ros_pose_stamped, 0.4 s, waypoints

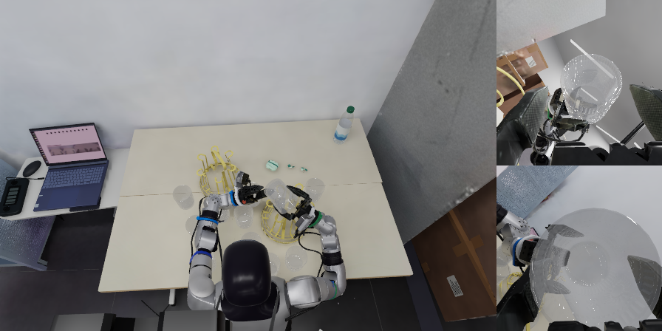R 285 -119 298, 49 81 32, 38 -53 76, 77. L 328 -71 279, -4 -86 51, -28 50 82, 81. Camera -129 -6 1128, 55 -1 -83, -6 -100 -3
right_pose: {position: {x: 0.2849, y: -0.1192, z: 0.2983}, orientation: {x: -0.326, y: -0.485, z: -0.810, w: 0.041}}
right_gripper: {position: 0.0770}
left_pose: {position: {x: 0.3283, y: -0.0714, z: 0.2793}, orientation: {x: 0.486, y: -0.089, z: 0.112, w: 0.862}}
left_gripper: {position: 0.0813}

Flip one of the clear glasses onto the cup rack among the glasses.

right_pose: {position: {x: 0.2849, y: -0.1192, z: 0.2983}, orientation: {x: -0.327, y: -0.485, z: -0.810, w: 0.041}}
right_gripper: {position: 0.0577}
left_pose: {position: {x: 0.3285, y: -0.0932, z: 0.2991}, orientation: {x: 0.479, y: -0.085, z: 0.117, w: 0.866}}
